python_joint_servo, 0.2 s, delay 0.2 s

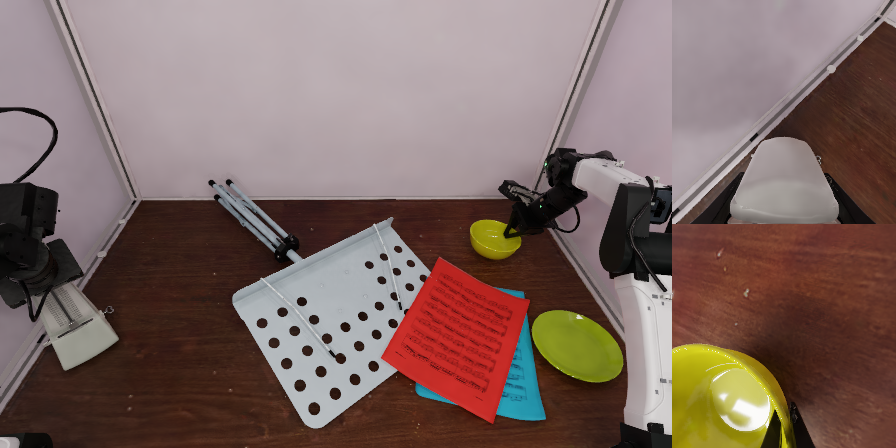R joints -9 146 129 -60 -25 -23, 547 -418 47, 27 37 -89, 33 -90 -28, 6. L joints 5 67 49 -36 -25 -31, 294 501 165, 48 47 -74, 70 -72 -1, 57. Camera -163 0 661, 77 0 -63, 0 -100 0
right.servo_j([-0.151, 2.543, 2.253, -1.046, -0.433, -0.399])
right.gripper.move(0.006)
left.servo_j([0.092, 1.175, 0.848, -0.624, -0.438, -0.534])
left.gripper.move(0.057)

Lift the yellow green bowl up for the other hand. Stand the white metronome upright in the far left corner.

right.servo_j([-0.151, 2.497, 2.364, -1.182, -0.435, -0.399])
right.gripper.move(0.000)
left.servo_j([0.133, 1.219, 0.966, -0.650, -0.428, -0.491])
left.gripper.move(0.051)
